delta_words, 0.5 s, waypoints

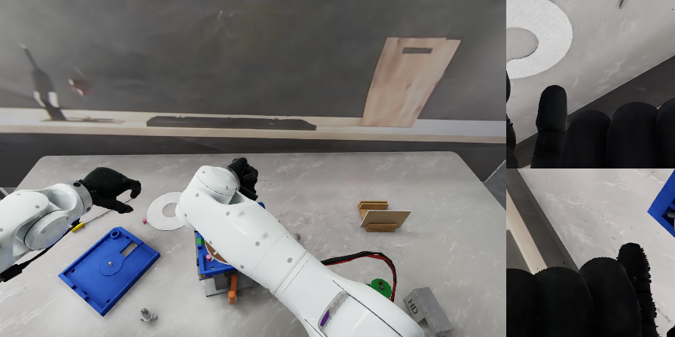R -2 549 456, 33 94 -5, -12 0 -99, 30, tips 0 -129 185, 11 -163 189, 2 -129 114, 45 -151 89, 21 -128 75. L -325 579 465, 29 95 9, -2 -8 100, 29, tips -25 141 205, -23 170 193, -16 130 115, -2 131 104, 11 127 97. Camera 711, 0 70 72, 100 -1 0

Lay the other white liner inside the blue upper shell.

R right 0 tipaway 0 open 3t500500500i500500500 L left 5 down 80 away 25 tipnear 5 cw 1 tipleft 2 open 3t500500500i500500500l500500500
